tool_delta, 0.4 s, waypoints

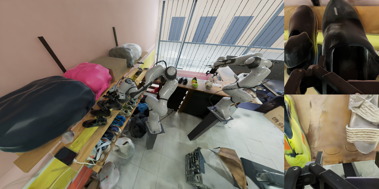R 1186 752 1252, 0 100 0, 87 0 -49, 89. L -339 672 610, -64 77 1, 22 17 96, 86. Camera 968, 0 69 73, 100 0 0

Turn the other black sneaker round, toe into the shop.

R500500500 L501499499500500500453
